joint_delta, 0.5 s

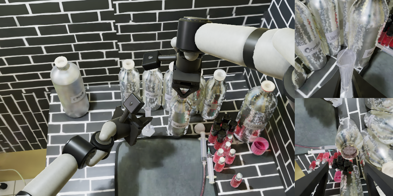R joints -91 10 -101 -59 46 38 -52, 508 -73 240, -1 0 -100, 99 -16 -1, 51. L joints -7 37 -35 -104 20 11 -20, 488 25 115, 54 -73 -42, -80 -60 0, 14. Camera 21 33 904, 56 -1 -83, -2 -100 0

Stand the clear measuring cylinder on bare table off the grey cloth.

R532485500528487490513501 L612704585392627426596494
